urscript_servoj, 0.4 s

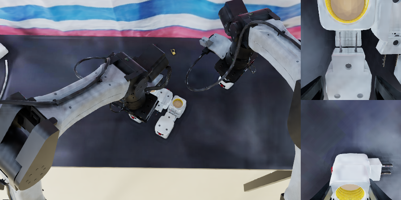R joints 17 120 94 -63 0 -30, 382 -190 48, 1 0 -100, 74 -67 0, 37. L joints -41 111 81 -57 0 -11, 276 67 48, 3 -3 -100, -50 -87 1, 57. Camera -7 13 855, 36 2 -93, 1 -100 -2
servoj([0.3028, 2.0986, 1.6352, -1.1017, -0.0046, -0.5322]) # right
rq_move(160) # right
servoj([-0.7182, 1.9455, 1.4053, -0.9892, 0.0068, -0.1982]) # left
rq_move(107) # left

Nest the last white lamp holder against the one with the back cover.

servoj([0.3688, 1.8331, 1.5707, -1.1075, -0.0083, -0.4896]) # right
rq_move(255) # right
servoj([-0.6342, 1.7552, 1.4035, -1.0520, 0.0075, -0.1380]) # left
